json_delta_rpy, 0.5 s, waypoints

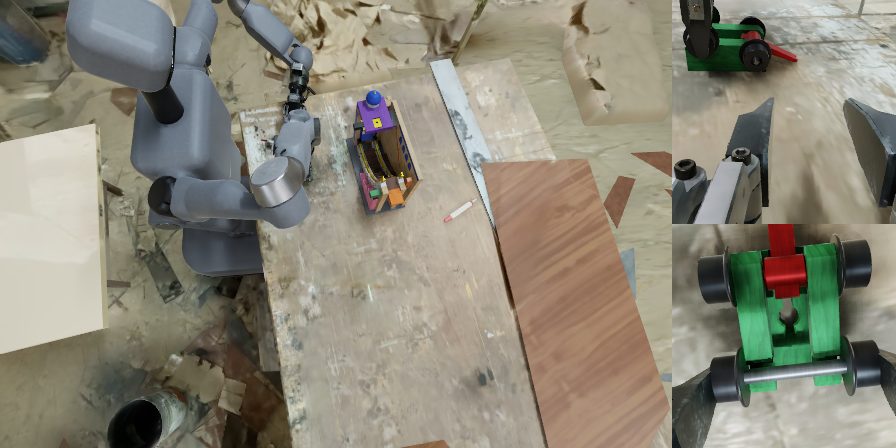R 318 -2 31, 0 0 -100, 1 100 0, 76. L 263 151 56, -19 -95 -25, -98 18 9, 36. Camera 379 -507 1088, 3 26 -96, 100 -8 1

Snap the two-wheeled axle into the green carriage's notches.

{"right": {"position": {"x": 0.2, "y": 0.9, "z": -12.2}, "rotation": {"roll": -0.1, "pitch": -0.5, "yaw": 0.5}, "grip": 0.40}, "left": {"position": {"x": 0.1, "y": 0.0, "z": 0.0}, "rotation": {"roll": 0.0, "pitch": -0.1, "yaw": 0.0}, "grip": 0.41}}
